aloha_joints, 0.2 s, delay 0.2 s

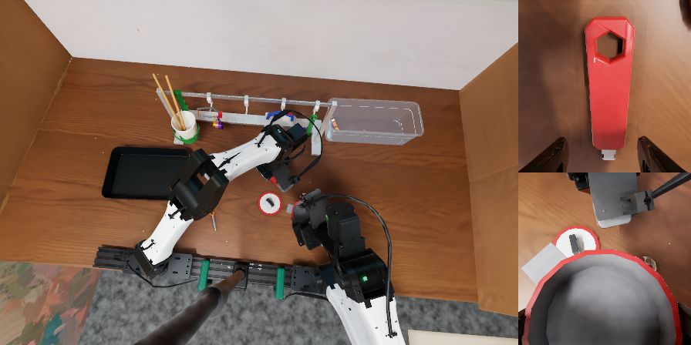R joints 23 30 36 -56 -8 -8, 163 -166 176, 55 34 -77, 53 -85 0, 76. L joints -45 136 108 -62 -5 89, 338 -57 30, 8 5 -100, -71 70 -2, 40. Camera 17 -44 871, 34 2 -94, 10 -100 1
[-0.786, 2.367, 1.884, -1.087, -0.088, 1.561, 0.43, 0.394, 0.519, 0.626, -0.985, -0.131, -0.142, 0.81]

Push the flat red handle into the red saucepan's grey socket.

[-0.774, 2.398, 1.878, -1.076, -0.084, 1.564, 0.43, 0.394, 0.519, 0.626, -0.985, -0.131, -0.142, 0.37]
